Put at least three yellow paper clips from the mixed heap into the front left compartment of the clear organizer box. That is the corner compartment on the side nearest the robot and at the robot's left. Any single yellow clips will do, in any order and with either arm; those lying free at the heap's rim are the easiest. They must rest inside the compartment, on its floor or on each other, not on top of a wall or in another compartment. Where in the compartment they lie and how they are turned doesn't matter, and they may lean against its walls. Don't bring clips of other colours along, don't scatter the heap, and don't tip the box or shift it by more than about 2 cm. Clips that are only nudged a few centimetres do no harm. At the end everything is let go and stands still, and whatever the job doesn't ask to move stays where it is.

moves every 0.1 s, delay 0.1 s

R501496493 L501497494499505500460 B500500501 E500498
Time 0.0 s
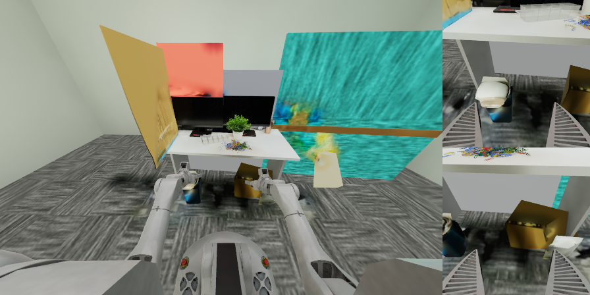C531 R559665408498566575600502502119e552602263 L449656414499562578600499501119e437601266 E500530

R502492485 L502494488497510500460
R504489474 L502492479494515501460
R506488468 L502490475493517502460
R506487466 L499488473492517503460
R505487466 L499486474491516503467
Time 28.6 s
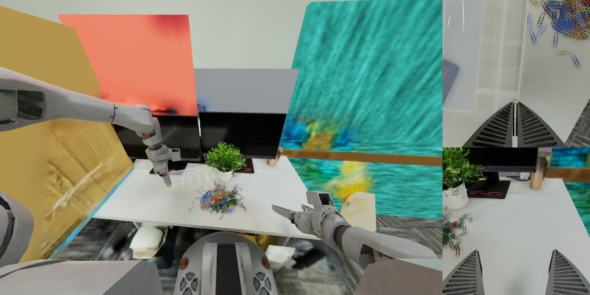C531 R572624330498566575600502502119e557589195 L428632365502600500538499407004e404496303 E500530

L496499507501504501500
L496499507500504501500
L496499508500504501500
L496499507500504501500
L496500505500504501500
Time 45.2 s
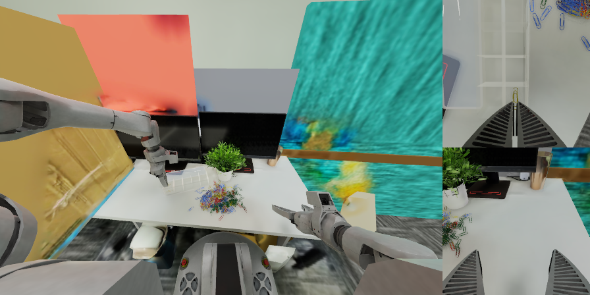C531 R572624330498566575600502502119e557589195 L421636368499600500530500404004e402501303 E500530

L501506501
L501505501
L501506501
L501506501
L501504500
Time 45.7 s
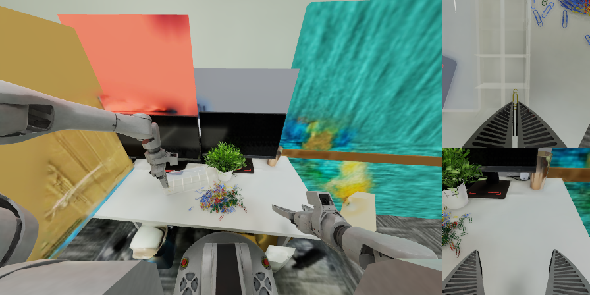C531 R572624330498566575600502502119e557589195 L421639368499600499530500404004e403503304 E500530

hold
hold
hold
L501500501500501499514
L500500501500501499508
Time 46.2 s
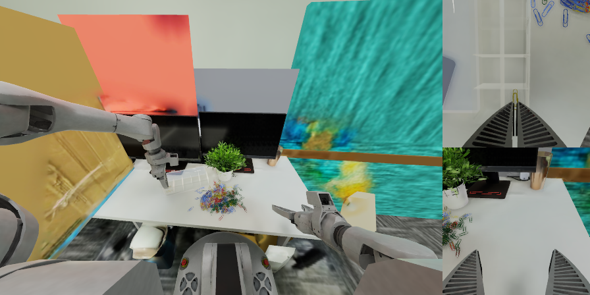C531 R572624330498566575600502502119e557589195 L422639368499600500529500404006e403503304 E500530

hold
hold
hold
hold
L499494500
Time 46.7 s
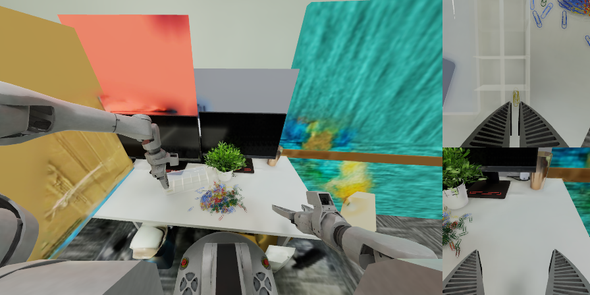C531 R572624330498566575600502502119e557589195 L422639368500600499529499404012e403503304 E500530

L499488501
L500480502
L499476502
L509483503501495500500
L520492503501490498500
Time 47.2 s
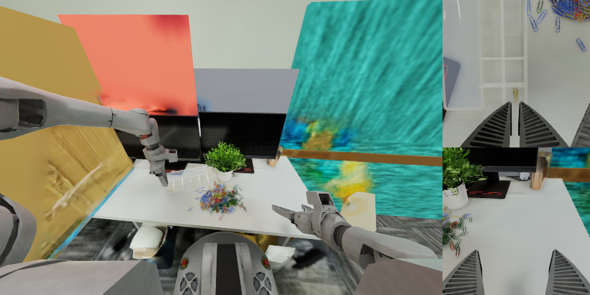C531 R572624330498566575600502502119e557589195 L422633368500600499530499404012e402500303 E500530

L531499501501486497500
L535502499501484497500
L525504496500489498500
L524505495500489498500
L532502498501485497500
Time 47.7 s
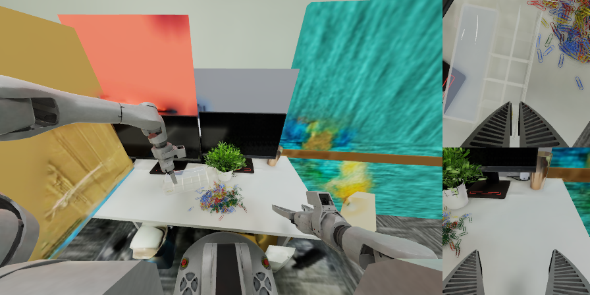C531 R572624330498566575600502502119e557589195 L436631370506600504550500413012e404502305 E500530

L524504495500489498500
L522507494500489498500
L531503498501486497500
L522505495500489499500
L522506495500489499500
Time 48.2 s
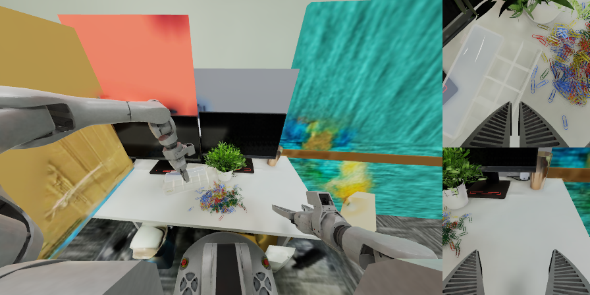C531 R572624330498566575600502502119e557589195 L452630371510599509568500427012e404506307 E500530

L531503498502485498500e509498507
L524503499501489498500e510493506
L527495508504489498500
L535494508505486498500
L528498503504489498500
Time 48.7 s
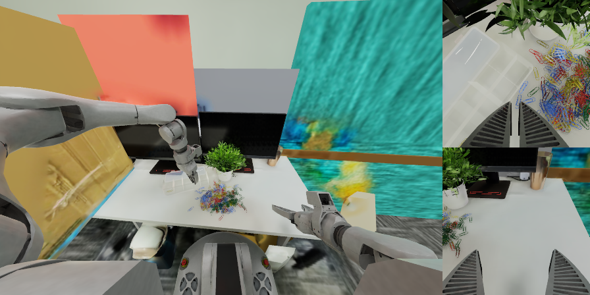C531 R572624330498566575600502502119e557589195 L465632371511598514583499444012e408507309 E500530

L527499502503490498500
L529500501503488498500
L522501500502492499500
L516505498501494499500
L516508498501493499500
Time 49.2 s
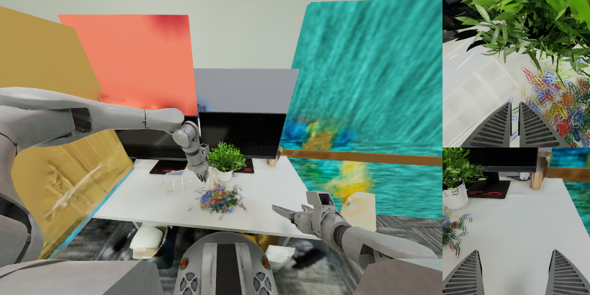C531 R572624330498566575600502502119e557589195 L476631373510597522592500460012e411508312 E500530

L515513497501493499500
L511514497501494499500e509500505
L506511496500496499500e508495504
L507503501501498499500
L505503501
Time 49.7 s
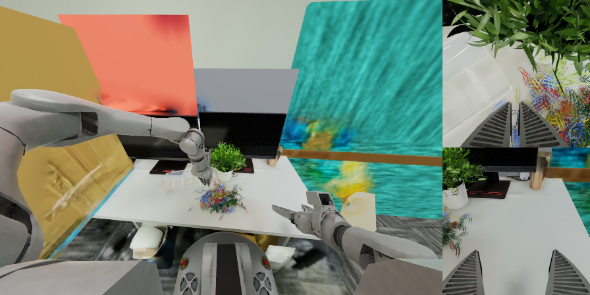C531 R572624330498566575600502502119e557589195 L480637373508597525595499470012e414509314 E500530

L504506498500499500500
L502507497
L501507498e507494503
L501507498500499500500e508493503
L505500503
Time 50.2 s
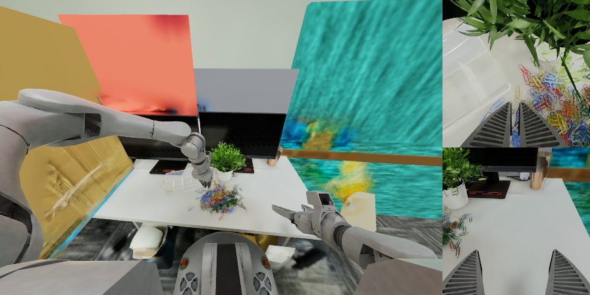C531 R572624330498566575600502502119e557589195 L480641372508597524596500471012e415510315 E500530

L505500501
L503501498
L502500498
L501500499
hold
L502500499
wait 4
L502503505
L503506510
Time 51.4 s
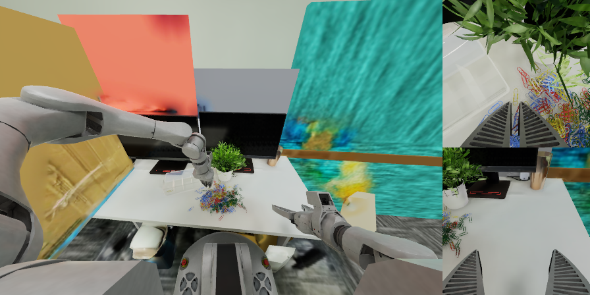C531 R572624330498566575600502502119e557589195 L482641373508596525596499472012e417509315 E500530

L504508509
L503507507
L502505505
L500505503
L499506501e505498502
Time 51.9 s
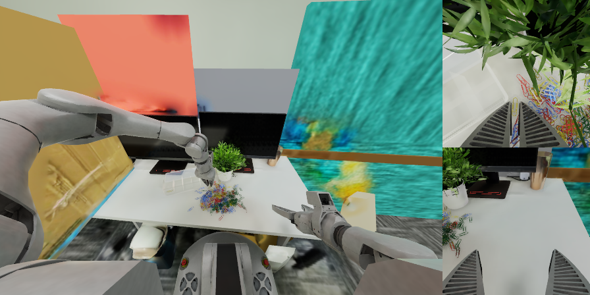C531 R572624330498566575600502502119e557589195 L483644377509596525596498473012e420510317 E500530

L499507500e505498502
L500502504
L500501504
L499502503
L499502503
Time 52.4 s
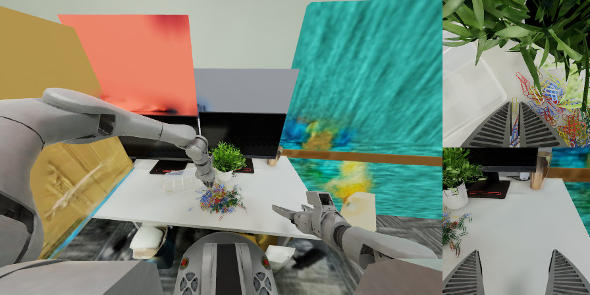C531 R572624330498566575600502502119e557589195 L483646376509597525596498472012e422510318 E500530

L499502502
L499502502
L499502501
L498502501
hold
hold
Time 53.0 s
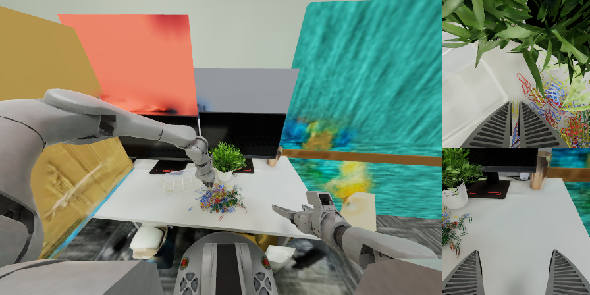C531 R572624330498566575600502502119e557589195 L483647377508596525596499472012e422511318 E500530

hold
hold
hold
L500501500
hold
hold
hold
hold
L500501501
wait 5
L500501500500500500495
L500501500500500500495
L500500500500500500495
L500499500501500500495
hold
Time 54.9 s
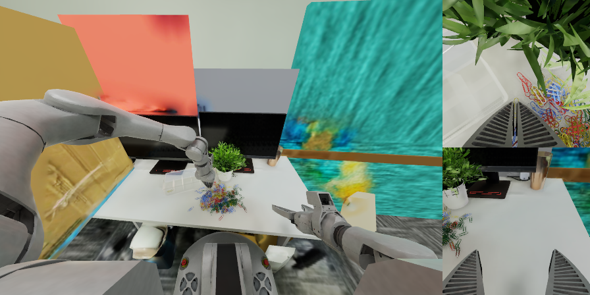C531 R572624330498566575600502502119e557589195 L483647377508596525596499472004e422511318 E500530

hold
L498499502500500501509
L498499502
hold
hold
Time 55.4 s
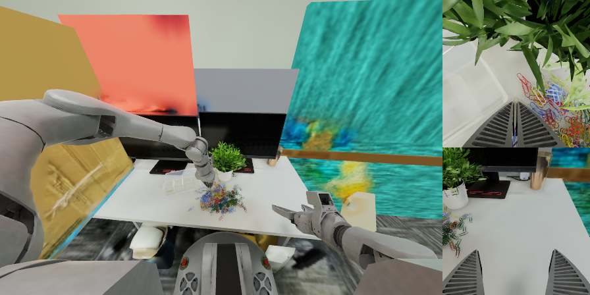C531 R572624330498566575600502502119e557589195 L483647377508596526596499472004e422511318 E500530

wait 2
L500496500
L500492500
L501484499
L502477499
L501475499
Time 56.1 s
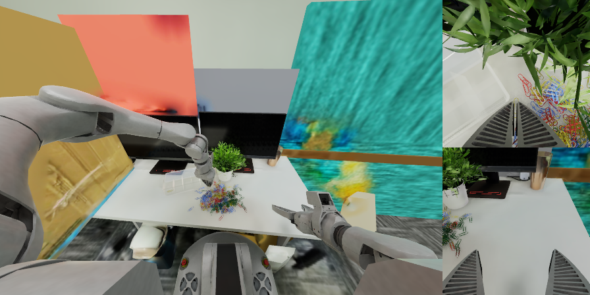C531 R572624330498566575600502502119e557589195 L482643377508596526596500472004e421509317 E500530

L500476500
L496479498499501499500
L493481497499503499500
L490486496499505500500
L488490496498507500500e495488494
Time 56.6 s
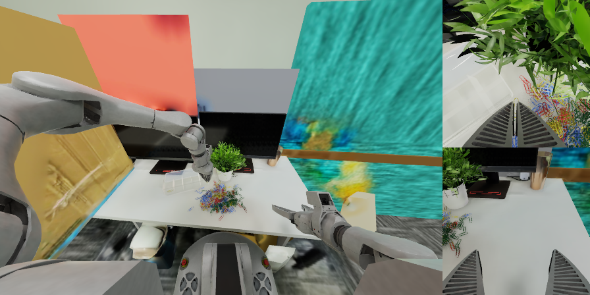C531 R572624330498566575600502502119e557589195 L480633376508597525595500469004e418503314 E500530

L478495493497511501500e491491492
L469495493497515502500
L464498490496516502500
L462499489496516502500
L473499492497511502500
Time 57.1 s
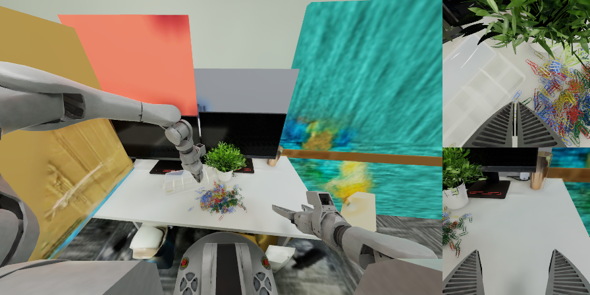C531 R572624330498566575600502502119e557589195 L467631371511598517585500447004e413499310 E500530

L475499492497510502500
L470499491497514502500
L475499492497511502500
L476499490497511502500
L470499489497515503500
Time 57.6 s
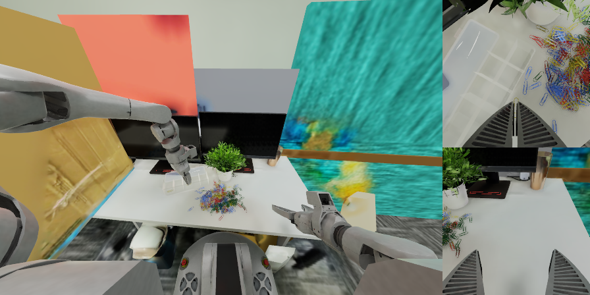C531 R572624330498566575600502502119e557589195 L454631367510599510572500430004e408498307 E500530

L476499490497511502500
L478498492497511502500
L471499491498515503500
L483498495499510501500
L487496500499509500500
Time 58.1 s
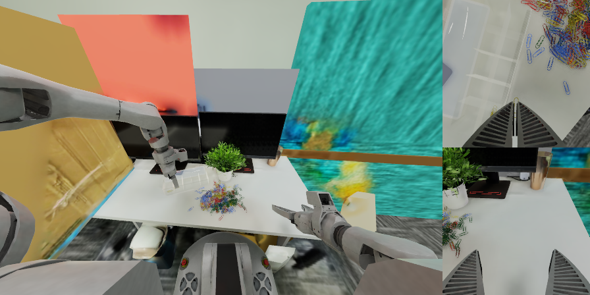C531 R572624330498566575600502502119e557589195 L439631362505600503555499416004e405496303 E500530

L480499502499511502500
L486498504500508501500
L491498508500507501500
L488500509500508501500
L489500510500508501500
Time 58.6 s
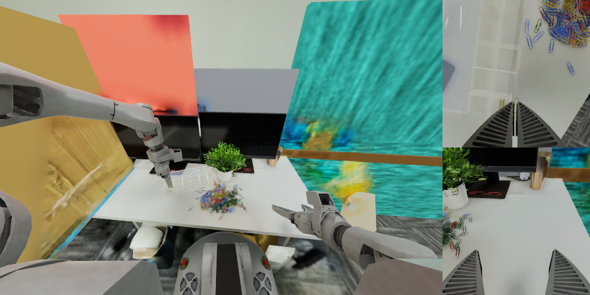C531 R572624330498566575600502502119e557589195 L430631363502600500542499409004e405494302 E500530

L494499507500505501500
L496500506500505501500
L495501506499505501500
L496500506499504500500
L497501505500503500500
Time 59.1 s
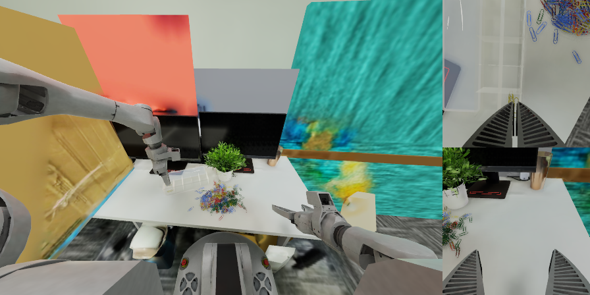C531 R572624330498566575600502502119e557589195 L426631366500600500534499406004e407494304 E500530

L496502503500503501500
L496502502499504501500
L497502502499504500500
L498503502
L500503500
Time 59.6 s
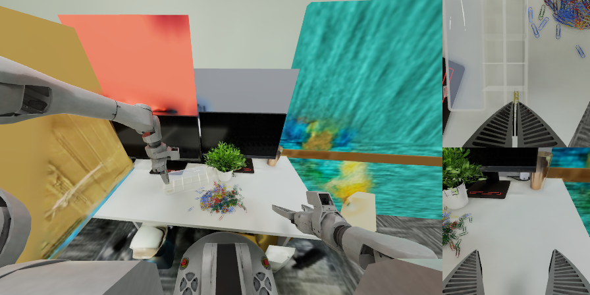C531 R572624330498566575600502502119e557589195 L424631369500600500530500405004e408494305 E500530

L500502499
L501502498
L501502498
L501502499
L501502499
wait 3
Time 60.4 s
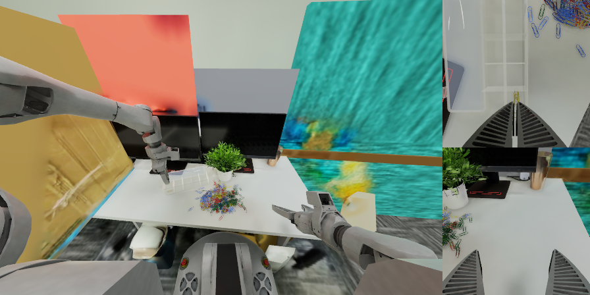C531 R572624330498566575600502502119e557589195 L424632368500600499530499404004e408495305 E500530

L499506499
L499511498500498501500
L499509499
L501507498
L501507499
L501508500
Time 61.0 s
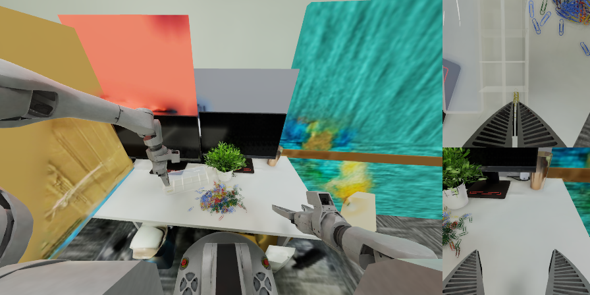C531 R572624330498566575600502502119e557589195 L424635368498600499530500405004e409496306 E500530

L502507500
L503506500
L503505500
L503505500
L503505500
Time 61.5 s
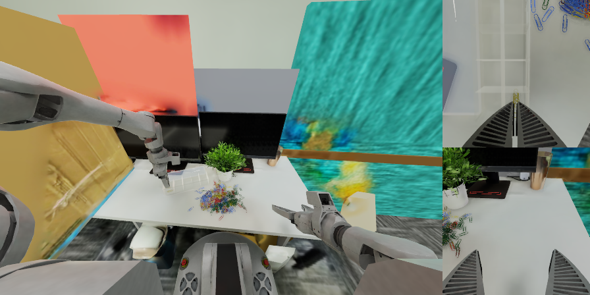C531 R572624330498566575600502502119e557589195 L423638368498600499531500405004e409498307 E500530

L503503500
L503501501
L503500501
L503500500
L503500500
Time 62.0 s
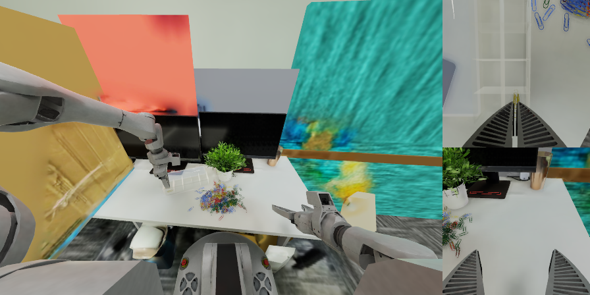C531 R572624330498566575600502502119e557589195 L423639368498600499531500405004e409499308 E500530

L503500500
hold
hold
hold
hold
L500500500500500499514
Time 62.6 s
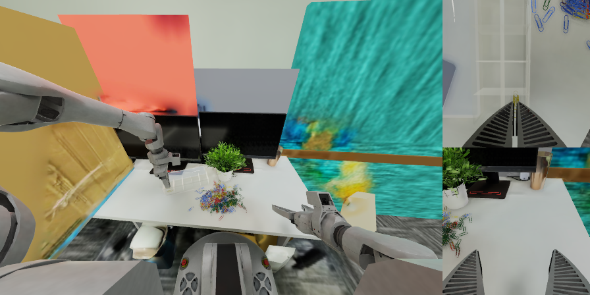C531 R572624330498566575600502502119e557589195 L424639368499600499531500405004e409499308 E500530

L500500500500500499508
hold
hold
hold
hold
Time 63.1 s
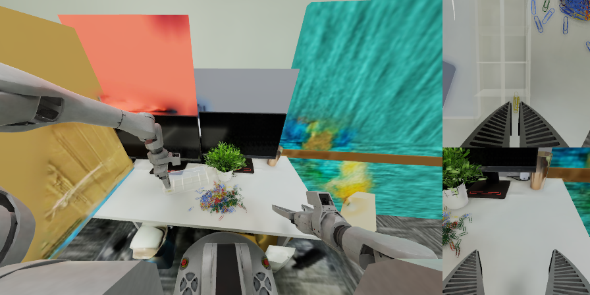C531 R572624330498566575600502502119e557589195 L424639368500600499531499405013e409498307 E500530

L499494500
L499488500
L500480501
L500476501
L499460502500500501517
L498446502500500501517
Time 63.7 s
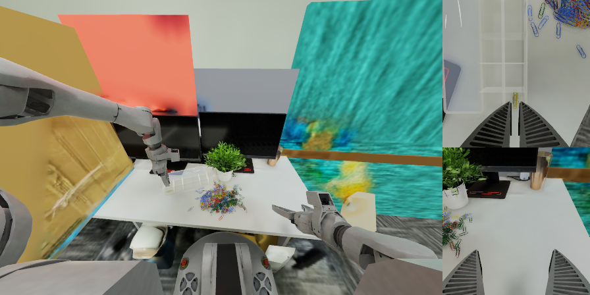C531 R572624330498566575600502502119e557589195 L424631367500600498531498405015e408494305 E500530

L498461505502501501511e495484487
L498484506e494496493
L498499499
L498501498
L498501499
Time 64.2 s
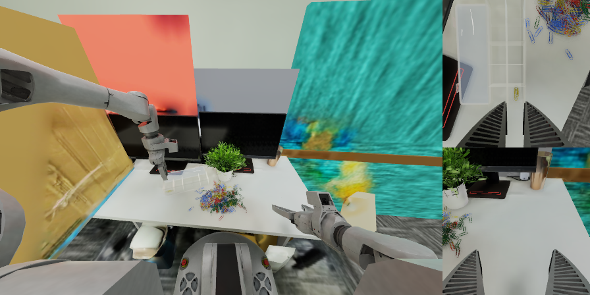C531 R572624330498566575600502502119e557589195 L425620368500600499530499405028e407489301 E500530

L498501500
hold
hold
hold
hold
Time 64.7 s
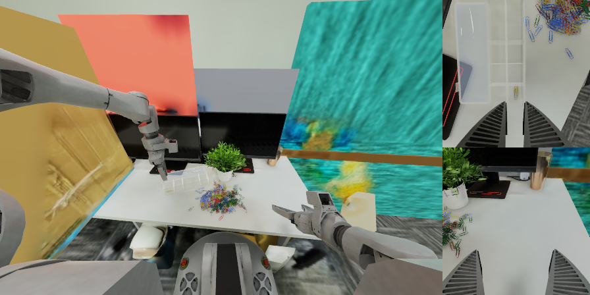C531 R572624330498566575600502502119e557589195 L424620368499600499530499405028e407489301 E500530

hold
hold
hold
hold
hold
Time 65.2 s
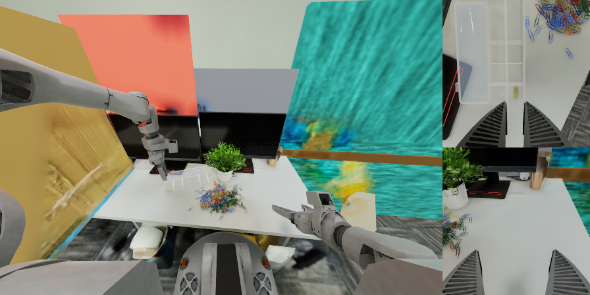C531 R572624330498566575600502502119e557589195 L424620368499600499530499405028e407489301 E500530

hold
hold
hold
hold
hold
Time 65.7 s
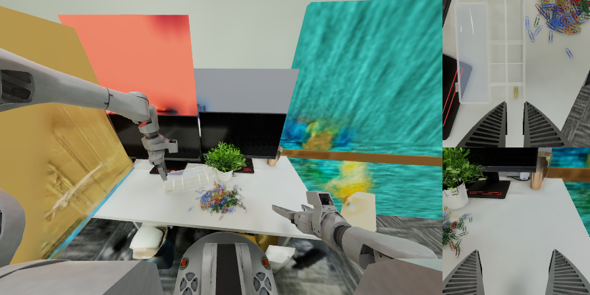C531 R572624330498566575600502502119e557589195 L424620368499600499530499405028e407489301 E500530

done
